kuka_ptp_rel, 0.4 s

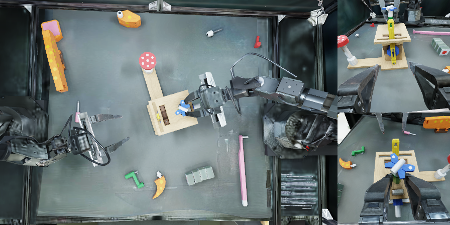R joints -27 -10 47 89 36 -113, 57 -72 164, -25 83 -50, 96 28 -1, 17. L joints -24 -6 65 -53 -56 26, 0 106 137, 30 -92 -26, -95 -31 -3, 59. Camera 10 10 846, 5 -6 -100, 1 -100 6

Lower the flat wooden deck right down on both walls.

R: PTP_REL {A1 0.02, A2 0.44, A3 0.31, A4 1.02, A5 -0.01, A6 -1.26}
R: GRIP(0.0)
L: GRIP(60.2)
